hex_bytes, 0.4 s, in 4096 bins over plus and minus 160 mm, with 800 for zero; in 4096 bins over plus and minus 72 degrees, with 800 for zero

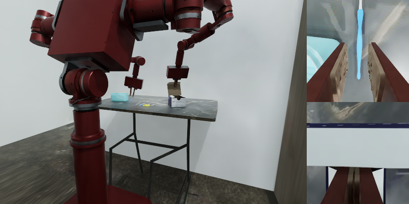R 158 91 1154, -6 90 42, 99 0 15, 0. L -177 179 1303, -20 97 11, 97 21 -9, 16. Camera 232, 0 18 98, 100 0 0

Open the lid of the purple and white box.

92E803935800800800FFF8048218437FE8037FFD04
